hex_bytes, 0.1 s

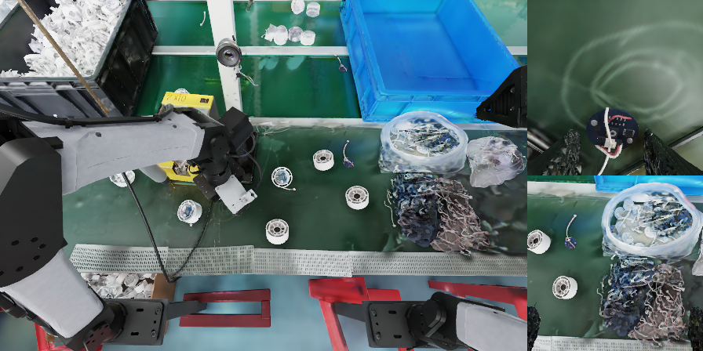R 348 246 223, -2 88 48, 100 1 1, 94. L -106 552 238, 0 100 1, -74 0 -67, 42. Camera 565, -1 89 45, 100 1 0

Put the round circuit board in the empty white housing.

8008008008008008000007FD803801800800800A96
